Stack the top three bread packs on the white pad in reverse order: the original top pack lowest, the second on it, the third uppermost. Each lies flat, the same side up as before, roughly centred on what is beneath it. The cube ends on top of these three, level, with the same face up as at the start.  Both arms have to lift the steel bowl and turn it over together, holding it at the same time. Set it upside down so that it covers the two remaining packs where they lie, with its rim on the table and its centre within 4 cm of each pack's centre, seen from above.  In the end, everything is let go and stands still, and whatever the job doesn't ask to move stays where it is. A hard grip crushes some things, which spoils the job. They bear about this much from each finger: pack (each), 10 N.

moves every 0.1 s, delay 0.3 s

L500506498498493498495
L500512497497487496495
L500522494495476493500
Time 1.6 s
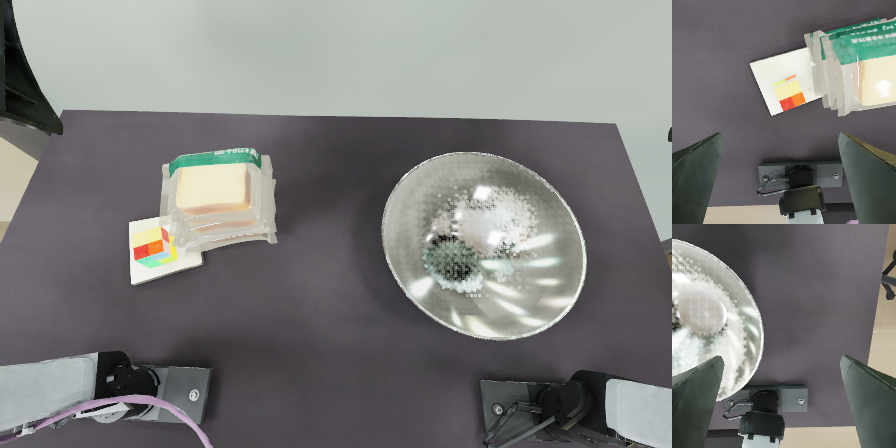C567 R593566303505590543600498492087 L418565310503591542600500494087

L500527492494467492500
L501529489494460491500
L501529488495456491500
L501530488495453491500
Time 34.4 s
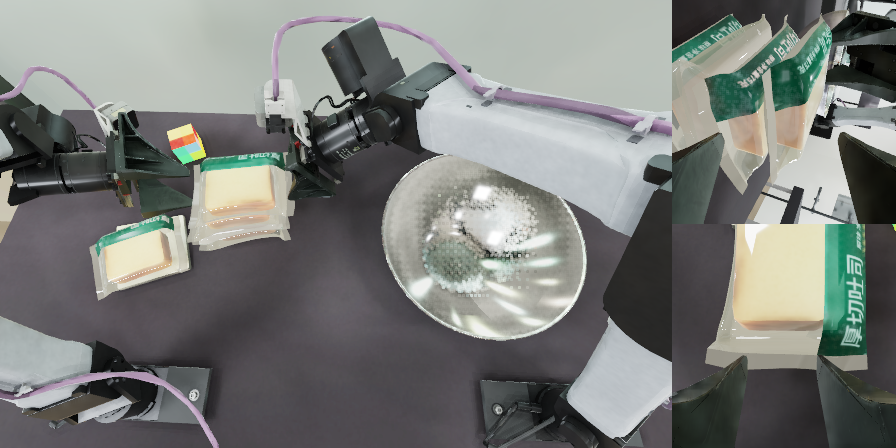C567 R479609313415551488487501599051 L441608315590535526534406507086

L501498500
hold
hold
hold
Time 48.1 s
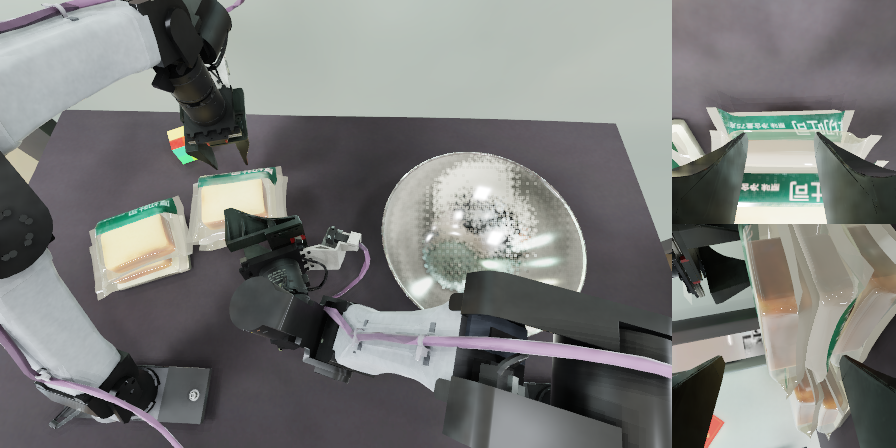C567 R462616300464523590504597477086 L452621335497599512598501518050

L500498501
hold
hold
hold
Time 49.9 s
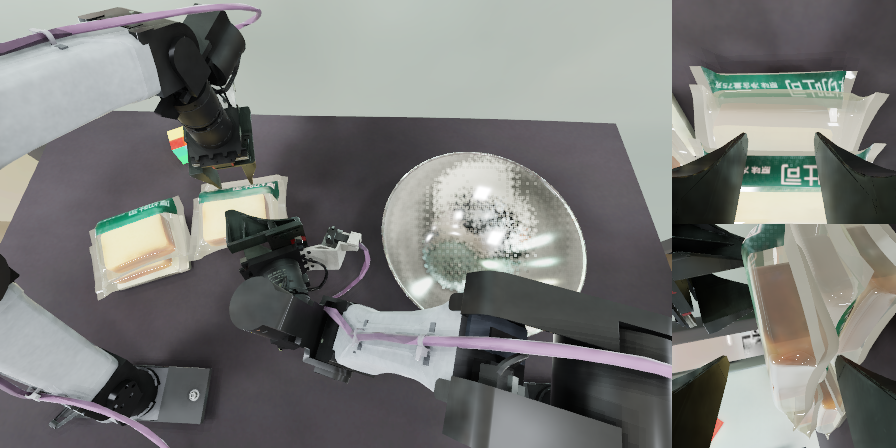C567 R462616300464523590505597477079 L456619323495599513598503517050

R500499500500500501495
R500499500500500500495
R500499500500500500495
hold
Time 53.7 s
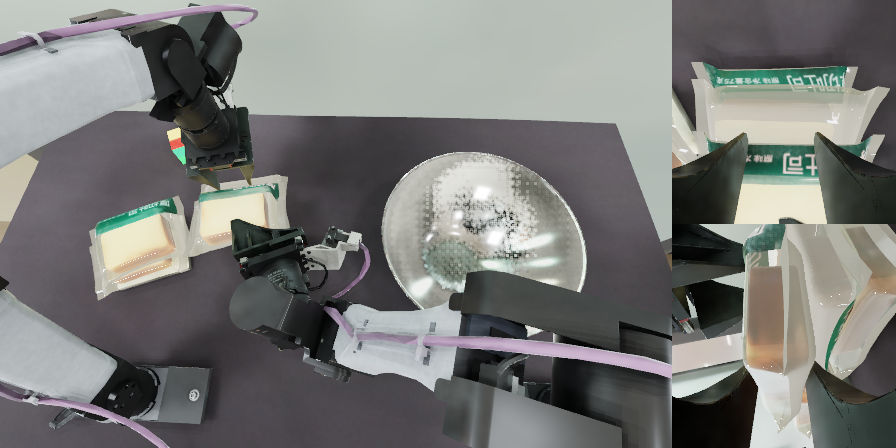C567 R462616300464523590505597477033 L456618323496599514598502517050

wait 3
R500487499 L498491511
R500474498 L496482521
R496466484499499500500 L496477529501492498500
R490460470500498500500 L494482532501485497500
R466463459500492504500 L487492527498473495507
R444471452500486506500 L483499526497464494507
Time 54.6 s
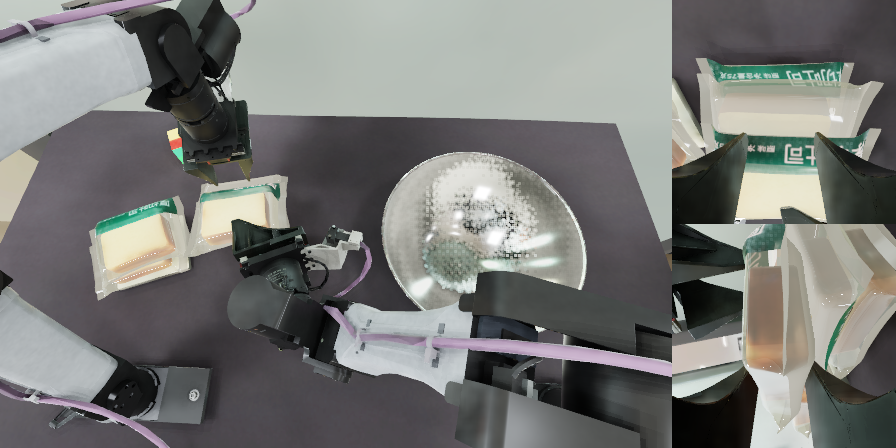C567 R462616300465526590508597475032 L456614325496599515598502518050

R427481471497481506500 L475504527497457493513
R417497489495477502500 L471507527497454493510
R419511504493473497500 L468509527497452493515
R425513514493472494500 L467509526497452493510
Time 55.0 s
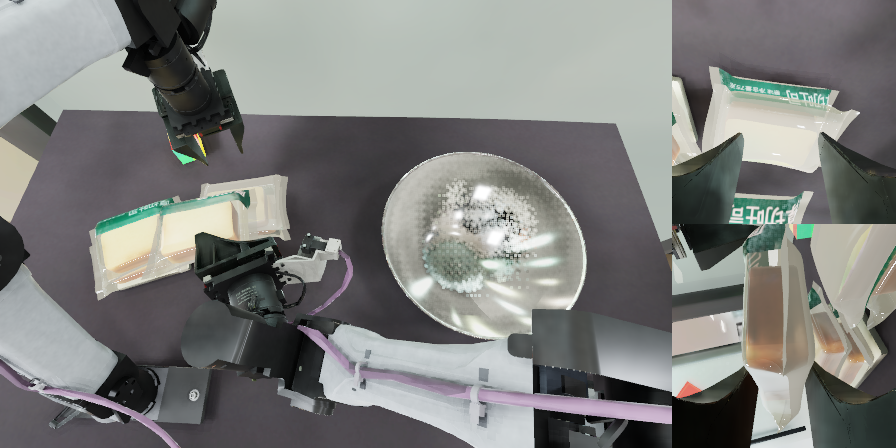C567 R451604290456524587506597476032 L451610332496599513591498542058

R443512514492475492500 L467510527497452492513
R455511508491478491500 L466510528497452492508
R469518498493482492500 L467511529497452492505
R476523494495486495500 L468512530497452493500
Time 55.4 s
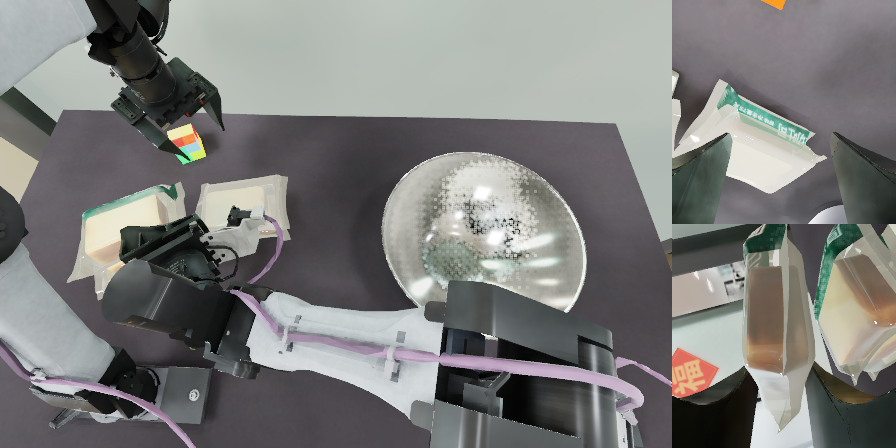C567 R427604294440531573513595470032 L439612340496599510561495579076

R485531492497490495500 L471513529497453493500
R490535494498493495500 L474515528496454494500
R494527496499496496500 L481515521496459494500
R495517497500497498500 L487515517495464495500
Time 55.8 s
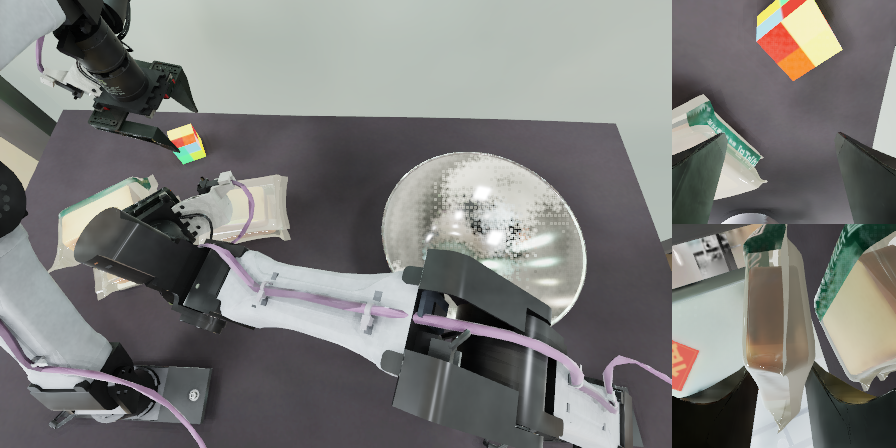C567 R418606297432540562522591465032 L428614347499600506518494598082

R496509498501497499500 L492512511495472495500
R496508498 L494511509496478496500
R497510497500498498500 L495509506497485497500
R497510497500498497500 L495507504498491498500
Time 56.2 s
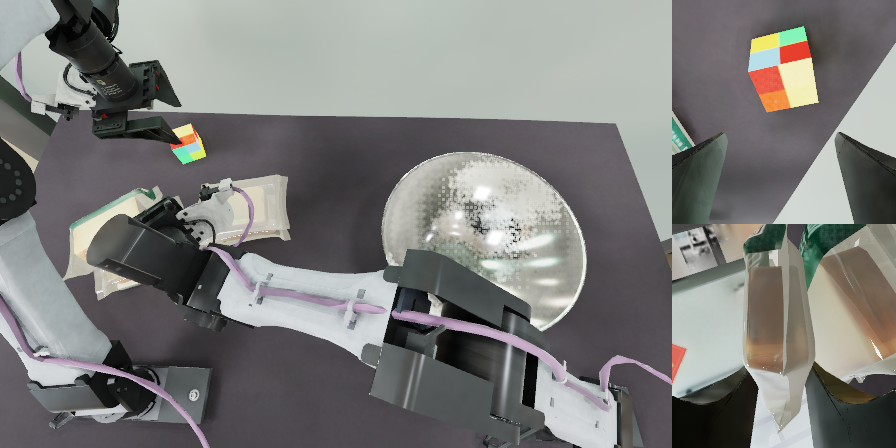C567 R417611296432542559525590464032 L422618352501600503479498598082

R498509498500498498500 L495507503498494498500
R498507498 L495507503498496499500
R499504498 L495507502498497499500
R499503499 L495507502498498499500
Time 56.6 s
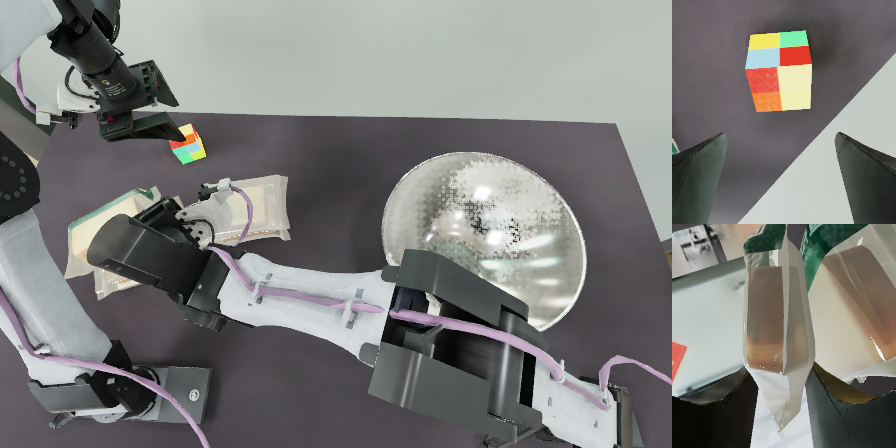C567 R416612296431542559525590465032 L422619353503600502467499594082

R500503499 L495506502
R500503499 L497504502
R500503499
R500503499
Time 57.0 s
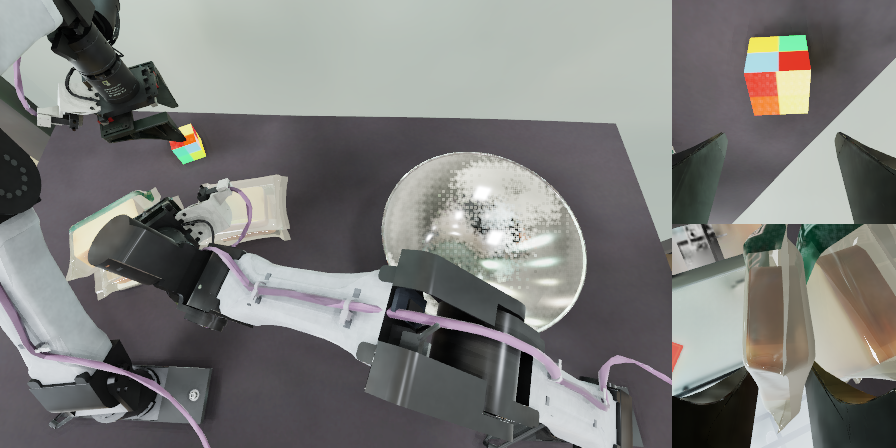C567 R416613296431543558526590465032 L421620353503600501464500593082

R500503499
R500502499
R500502499
R500502500
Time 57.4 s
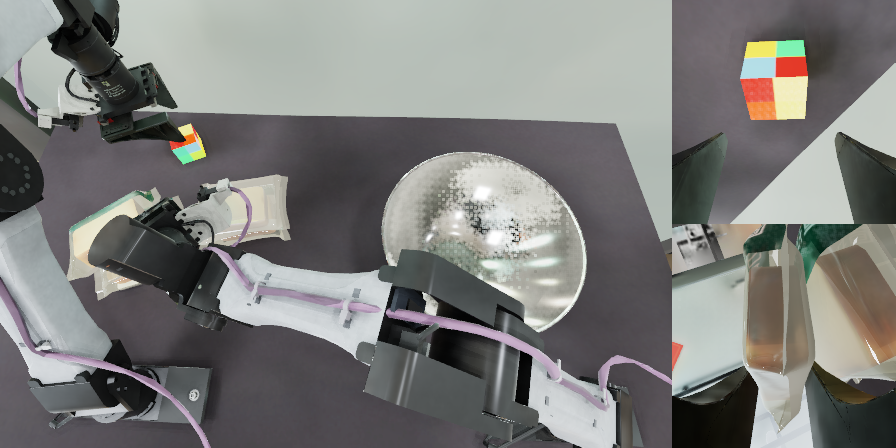C567 R416613296431543558526590465032 L421620353504600500464501593082

R500502500
R500502500
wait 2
R500501500500500499531
R500501500500500499531
R500499500500500500519
hold
R502501499
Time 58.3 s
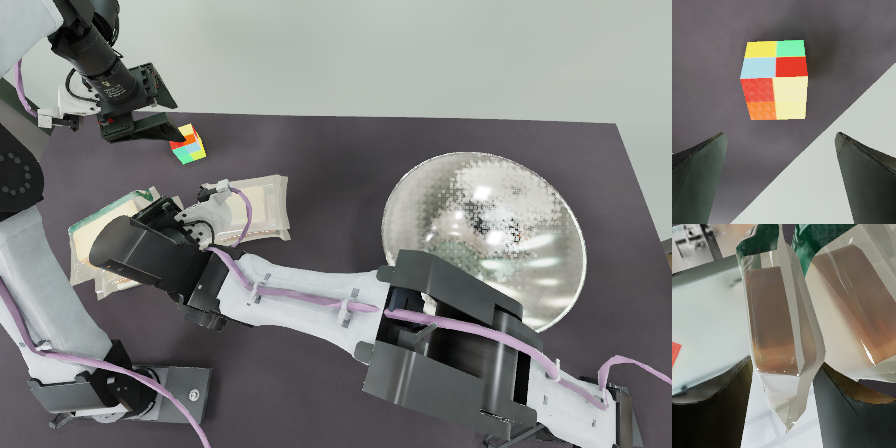C567 R416613296431543558526590465053 L421620353504600500464501593082

R502501499
R509498490498500498500
R516494481496500496500
R524489474494501495500
R525482467494500496500
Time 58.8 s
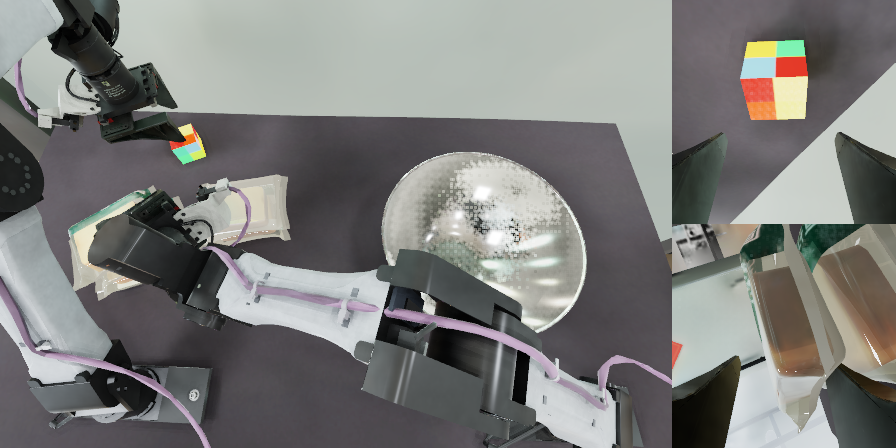C567 R416613296431543558526590465062 L421620353504600500464501593082

R520477469497495496500
R516471474501491497500
R515468488506481496500
R516464497511472494500
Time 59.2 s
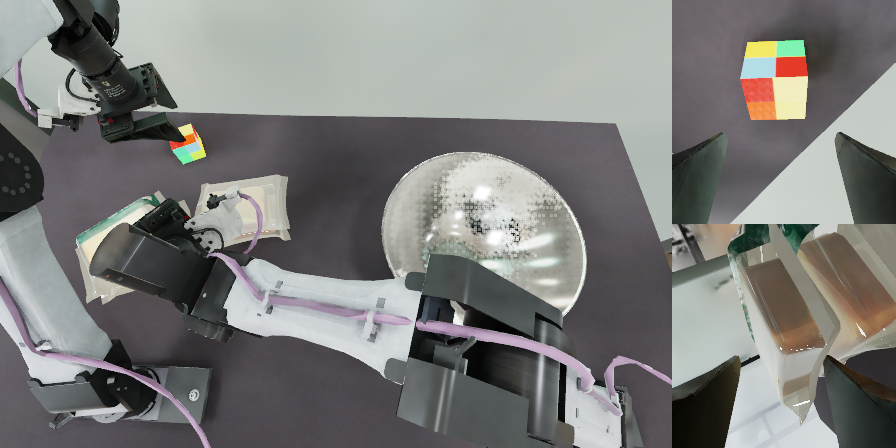C567 R422614289434552555534585460062 L421620353504600500464501593082

R524464507517466491500
R533468516521463489500
R541471518524461488494
R544472516526459488494
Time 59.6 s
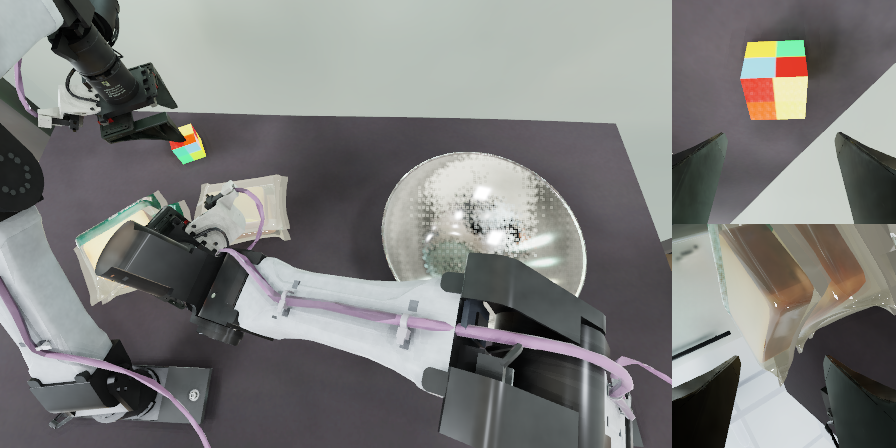C567 R426613285430558543549582471062 L421620353504600500464501593082

R548472517528458490490
R549472518530457492493
R551475520531456494500
R552478521532455496500
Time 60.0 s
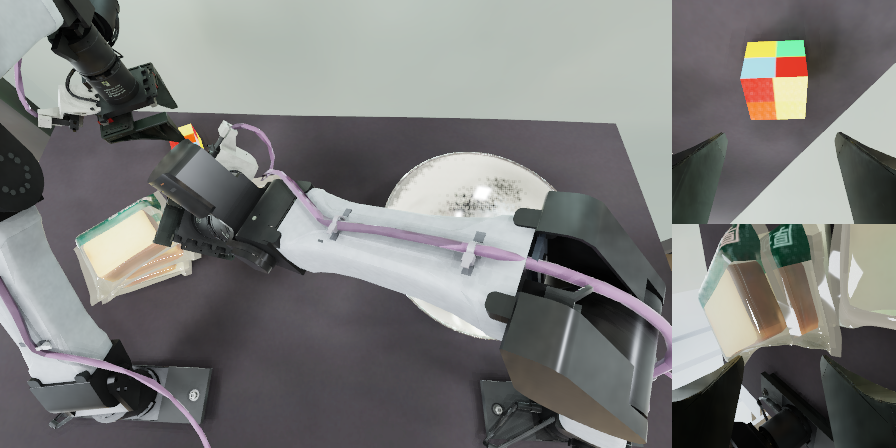C567 R440613294429564529568573505056 L421620353504600500464501593082

R552482522533455498500
R550484522533455499500
R547488521534455501500
R543491521535455503500
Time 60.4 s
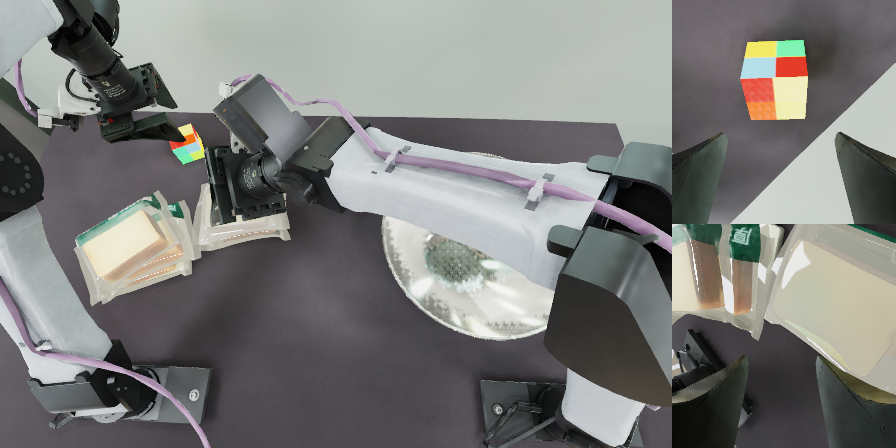C567 R457614304429569514566559547051 L421620353504600500464501593082

R534497519535455505500
R528506516535455504500
R513516510532458504500
R502526506529460504500
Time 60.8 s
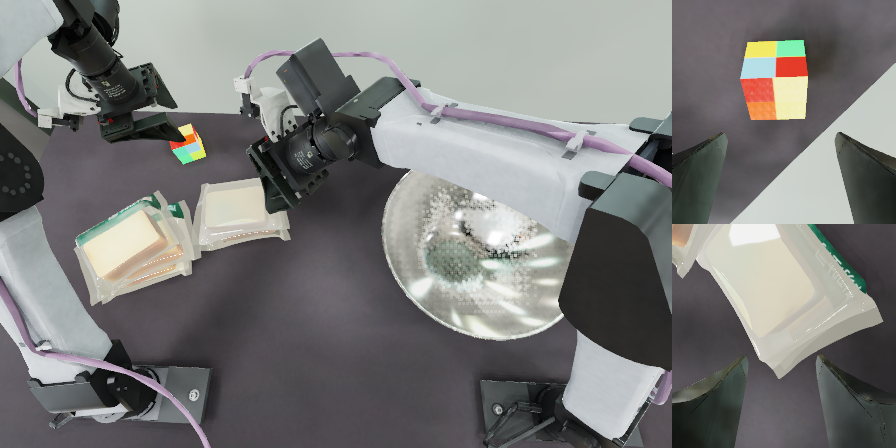C567 R474617312429570503541539582051 L421620353504600500464501593082

R493534501522468503500
R489534498517475502500
R488524498511484503500
R488519494506490503500
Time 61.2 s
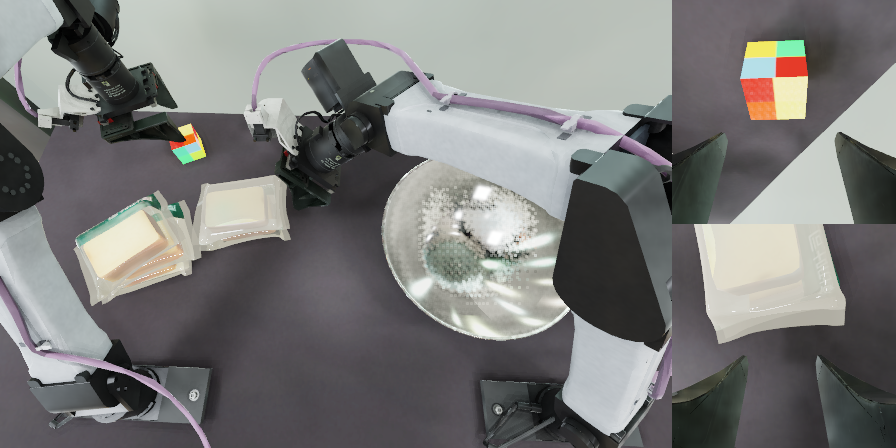C567 R480624315428569494504512599051 L421620353504600500464501593082

R490510492502494503500
R494506490499496502500
R496502491499497501500
R496501492
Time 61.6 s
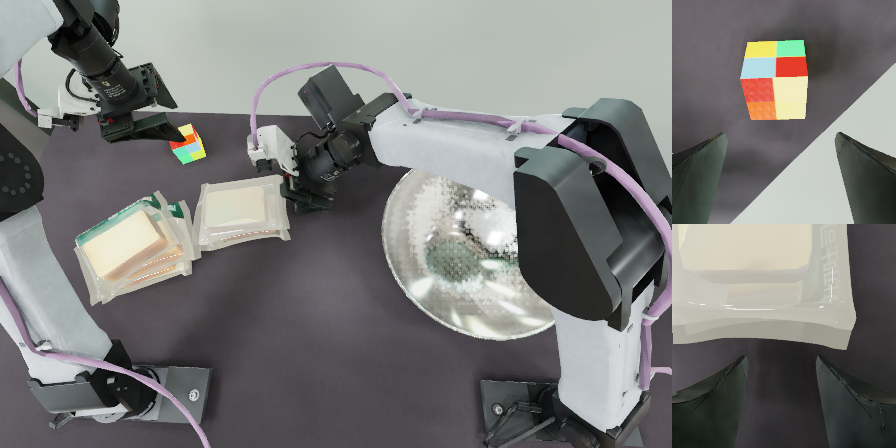C567 R478633317429570492489500599051 L421620353504600500464501593082

R496501492
R496501492
R497501493
R498500495
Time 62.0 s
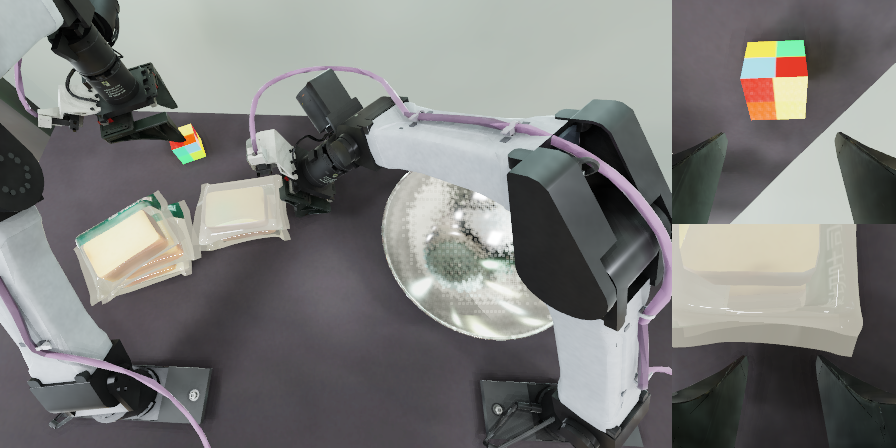C567 R478634317429570491487499599051 L421620353504600500464501593082

R499500498
hold
hold
hold
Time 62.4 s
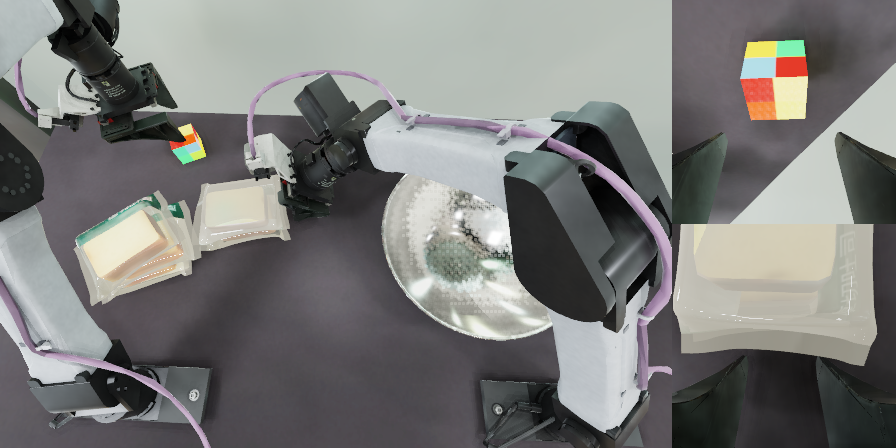C567 R477634315428569489485500599051 L421620353504600500464501593082

hold
R494499500
R488499500
R484499500
R481496503
R483492506
R485491507502503501500
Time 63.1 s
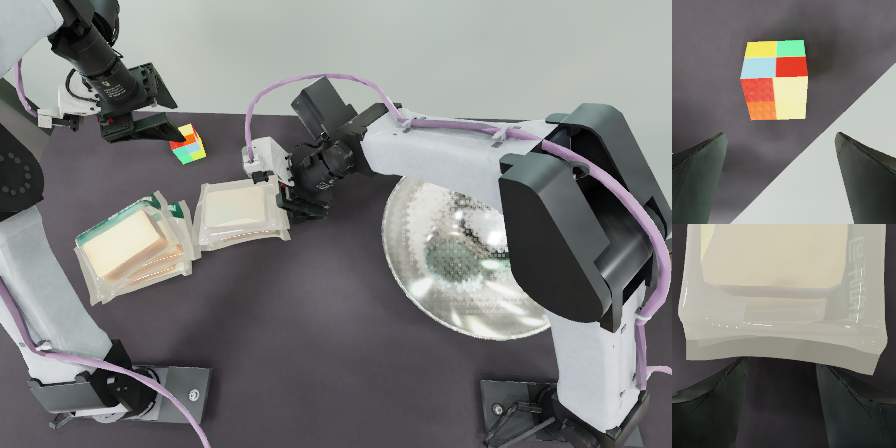C567 R476636313429569488484501599051 L421620353504600500464501593082

R488492507501503501500
R488494507502503500500
R491494508502503500500
R493493509503503500500
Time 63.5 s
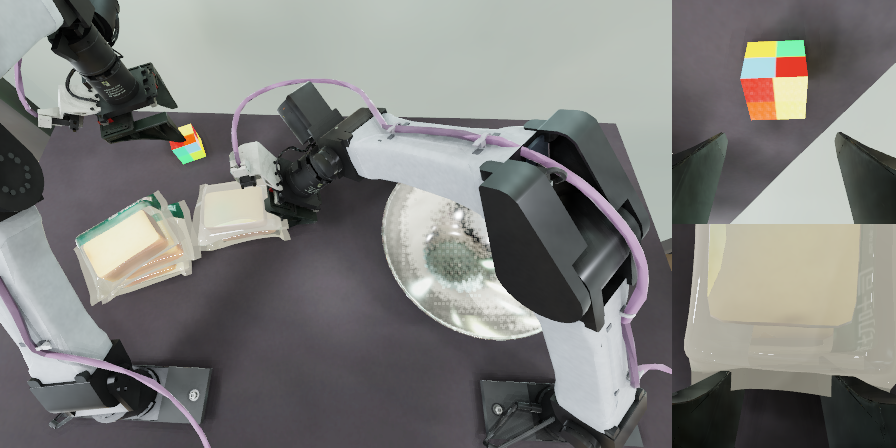C567 R471636312428568486483502599051 L421620353504600500464501593082

R495493510503503500500
R495493510503502501500
R495493510503502501500
R495493510503502501500
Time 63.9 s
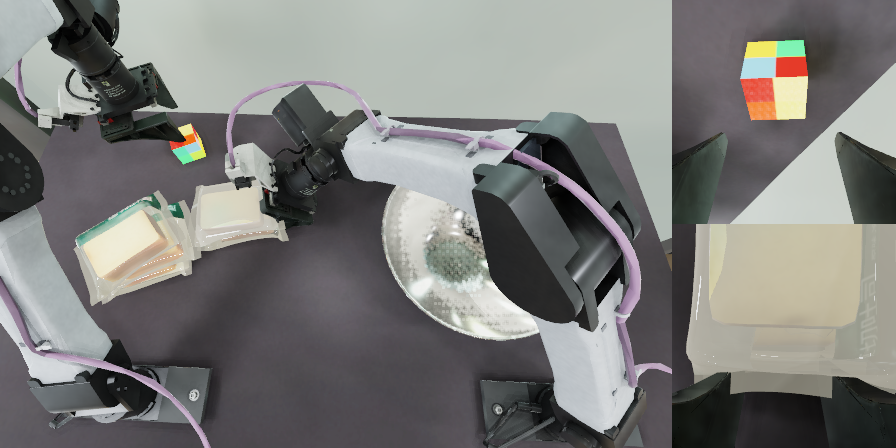C567 R470636311429569486484503599051 L421620353504600500464501593082

R497494508503502500500
R498496506
R500498503
hold
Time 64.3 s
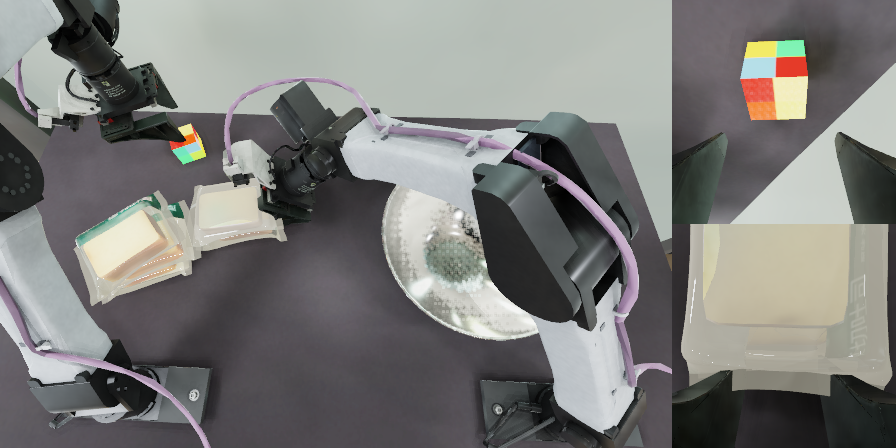C567 R469635313428568488484502599051 L421620353504600500464501593082

hold
hold
R505498501
R509496502
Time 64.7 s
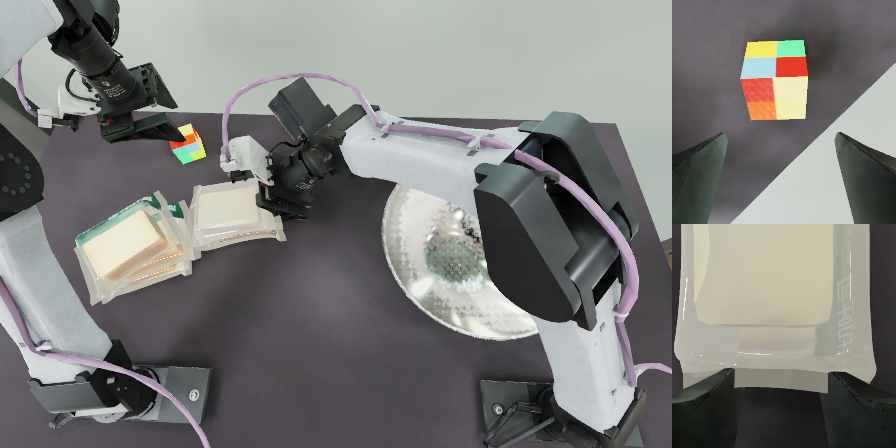C567 R469634314428568490486500599051 L421620353504600500464501593082

R515484504
R519472505
R520459509500508500500
R519445514501516500500
R521436512500527498500
R526439509498535496500
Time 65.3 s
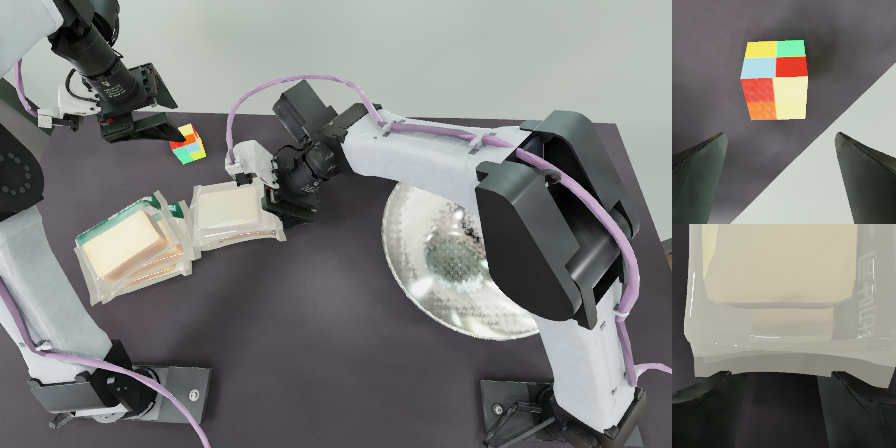C567 R473636312432572486487506599051 L421620353504600500464501593082

R533450503495541493500
R538462499492545491500
R542469497491547491500
R542469494493547492500
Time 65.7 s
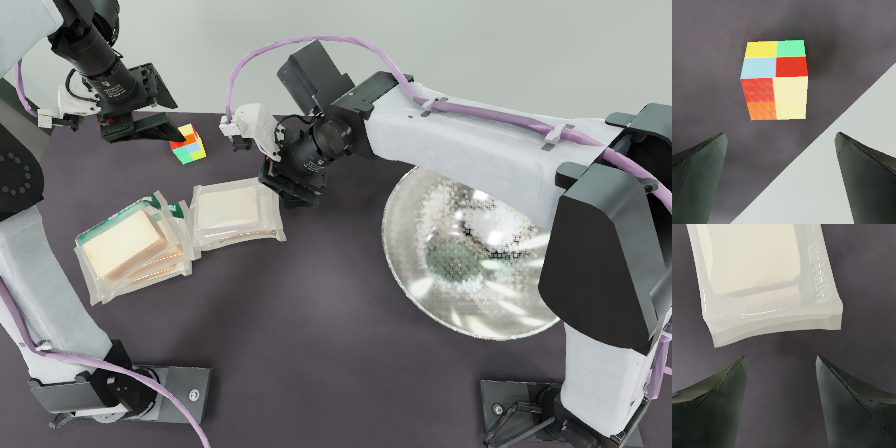C567 R477620316432574503510506599051 L421620353504600500464501593082

R542468492494547493500
R541467491496547494500
R543470492498548495500
R544473491499548496500
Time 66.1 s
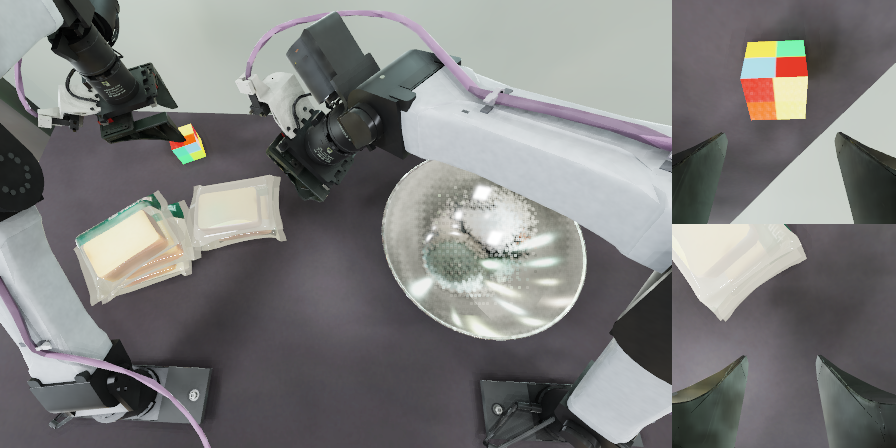C567 R487611315447582523552510585051 L421620353504600500464501593082

R547478490499549496500
R548480490499549496500
R547485491500549495500 L500511500
R545487492502548495500 L500521500
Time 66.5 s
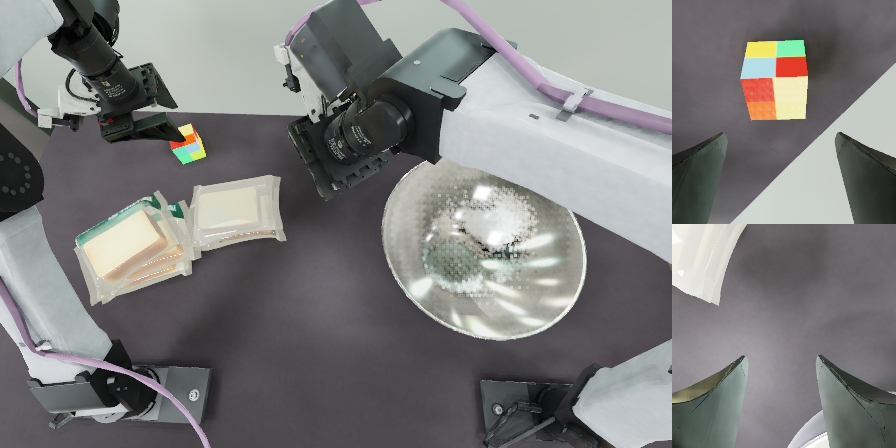C567 R498604311468587537584509553051 L421620353504600500464501593082

R538489495504547496500 L501532497
R533489497507545498500 L501538493497501500500
R523489502509540500500 L501536492497501500500
R516491504510535501500 L501533492497501500500
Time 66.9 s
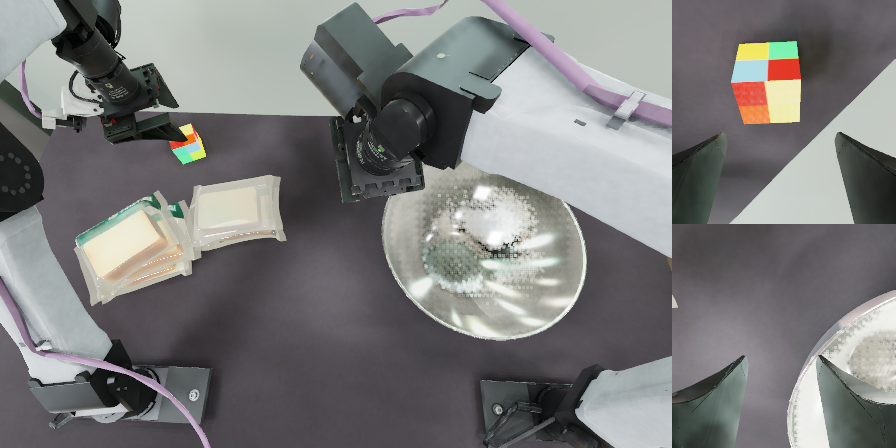C567 R512603306496592540600500510051 L420623355503600502464499593082

R510493506509527501500 L501522493497501500500
R507497506508522500500 L502513494497501499500
R505498506506514499500 L502508494
R505499505505509499500 L501506495
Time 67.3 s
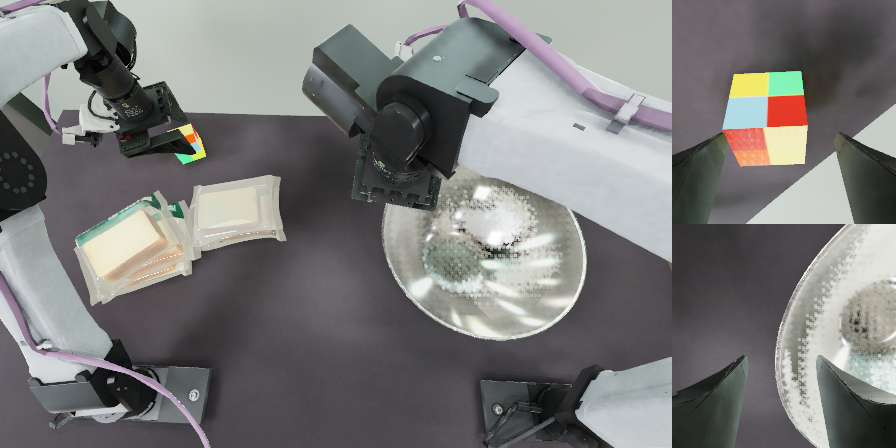C567 R518603305515590540596497473051 L421632354504600502464500593082

R505497504504505499500 L501506495
R506496504503503498500 L501506495
R506496503503501498500 L501506495
R506496503503501498500 L500504497
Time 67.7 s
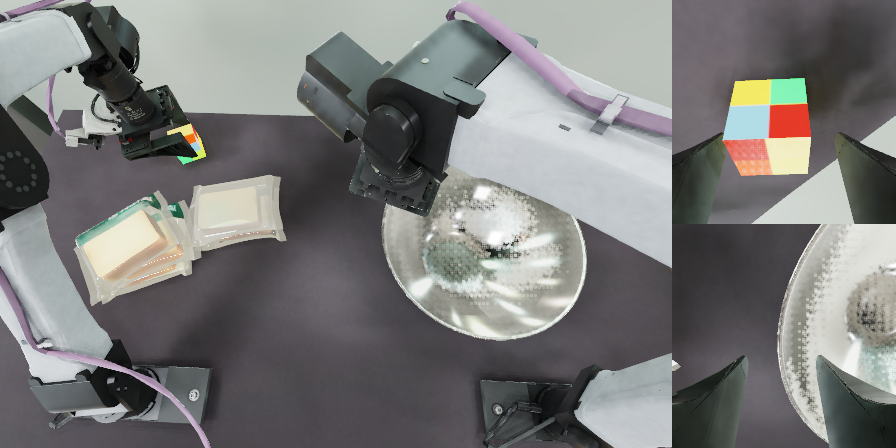C567 R518603306519589541592499460051 L421633354504600501465501594082

R505497502502501498500 L500502499
R504497501
R503498500
R501498500
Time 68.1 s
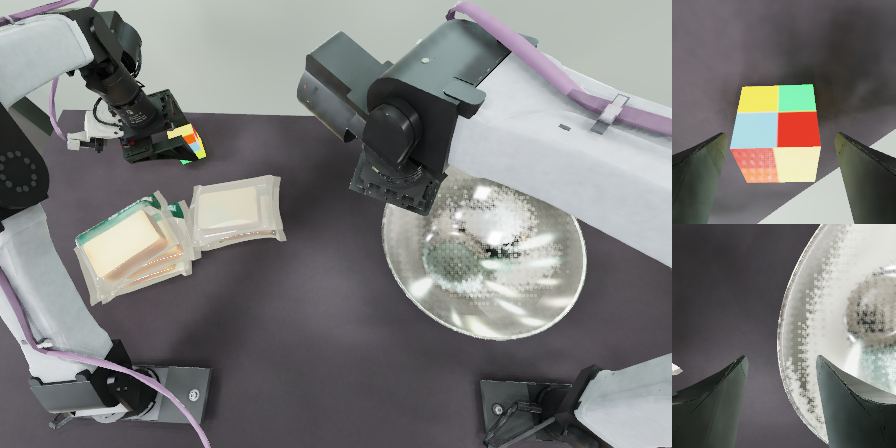C567 R519603306521588542591499458051 L421635353504600499465502594082

hold
hold
hold
hold
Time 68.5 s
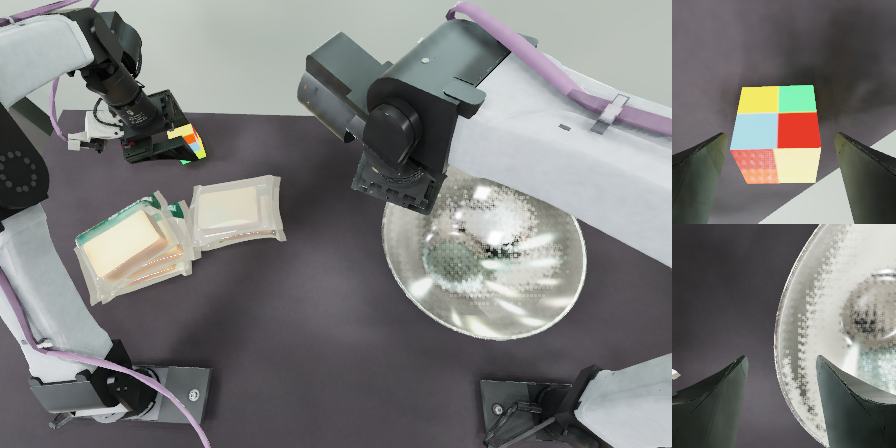C567 R520602307522588543591498458051 L421635353504600499465502594082

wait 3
R499513501
R498527502
R500535500
R504535496497500497500
R503524496498500498500
R504517496498500498500
R504513496498500498500
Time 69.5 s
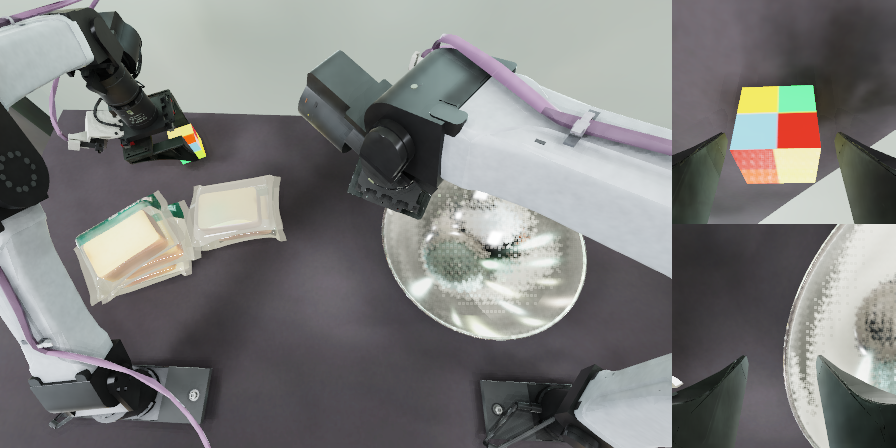C567 R518608308520587545591501458051 L421635353504600499465502594082

R503511497
R503510497
R503510497
R502508497
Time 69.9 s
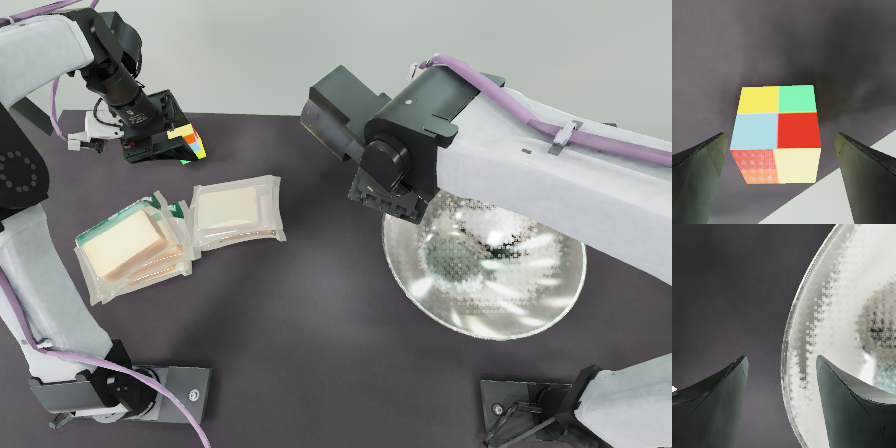C567 R518611308520587544591500458051 L421635353504600499465502594082

R501505499
R500503499
R500503500
R500503500
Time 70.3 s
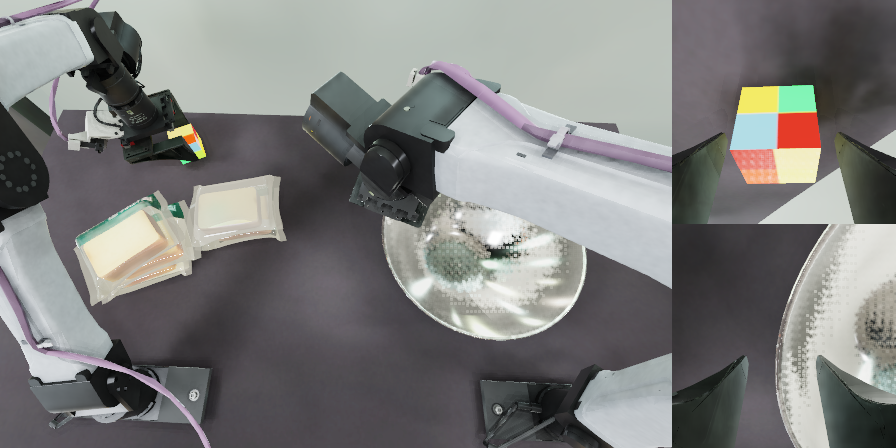C567 R519612307521588544591499458051 L421635353504600499465502594082

R500502500
R500502500
R500502500
R500502500
R500502500
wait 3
R500500500500500500460
R500500500500500500460
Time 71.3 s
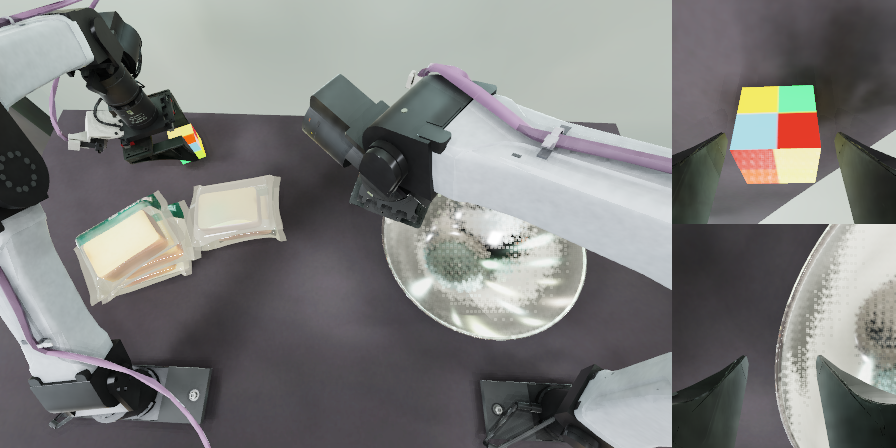C567 R519613307522588543591499458051 L421635353504600499465502594082

R500500500500499500467
R499500500500500500486
R499500500500500500487
R499500500500500500487
